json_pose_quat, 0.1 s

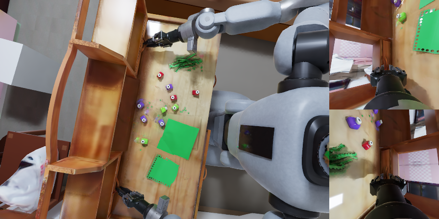R 438 -356 49, 84 15 -51, 52 -3 85, 25. L 488 302 47, 82 -26 -52, -53 3 -85, 25. Camera 321 -28 992, 0 -4 -100, -99 -11 0
{"right": {"position": [0.438, -0.356, 0.049], "rotation": [0.291, 0.598, 0.632, 0.398], "gripper": 0.025}, "left": {"position": [0.488, 0.302, 0.047], "rotation": [0.263, -0.559, 0.668, -0.415], "gripper": 0.025}}

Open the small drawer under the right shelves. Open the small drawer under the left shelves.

{"right": {"position": [0.446, -0.355, 0.043], "rotation": [0.290, 0.600, 0.631, 0.397], "gripper": 0.021}, "left": {"position": [0.495, 0.300, 0.041], "rotation": [0.261, -0.561, 0.667, -0.415], "gripper": 0.021}}
